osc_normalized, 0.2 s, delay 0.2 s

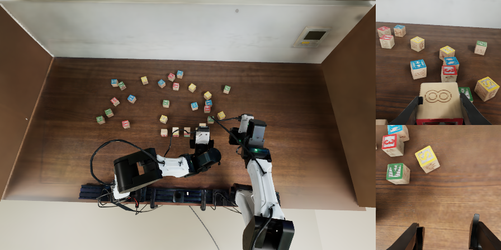R 285 -245 119, 63 15 -76, 3 -98 -17, 43. L 290 -94 118, 97 -2 -23, 0 -100 9, 30. Camera -9 -43 933, 36 2 -93, 4 -100 0

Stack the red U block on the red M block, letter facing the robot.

[0.000, 0.000, 0.000, 0.000, 0.000, 0.000, 0.13, 0.000, 0.006, -0.037, 0.015, 0.008, 0.005, 0.64]
